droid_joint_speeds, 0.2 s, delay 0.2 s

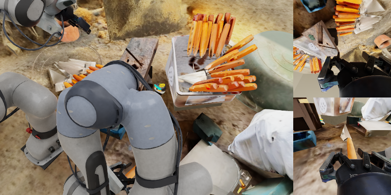R joints 62 34 47 -157 -67 94 13, 82 -115 20, 89 -20 -42, -22 -98 0, 65. L joints 3 -64 6 -160 1 126 8, 349 350 396, 49 -1 -87, 2 100 0, 88. Camera -156 -339 958, 50 35 -79, 57 -82 0

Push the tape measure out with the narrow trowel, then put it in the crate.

[-0.01, -0.01, 0.00, 0.00, -0.01, 0.00, 0.00, 1.00, 0.00, 0.00, 0.00, 0.00, 0.00, 0.00, 0.00, 0.00]
